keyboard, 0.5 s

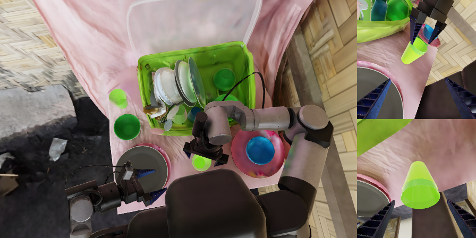R 96 947 70, -6 96 -27, 95 -2 -30, 102. L -75 918 -4, 87 35 34, 49 -60 -64, 103. Camera 1076, 0 97 25, 100 0 0

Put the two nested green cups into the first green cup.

R> d32 r46 w12 i3 q5 l4 x54 L> d23 f8 w10 i7 e3 j4
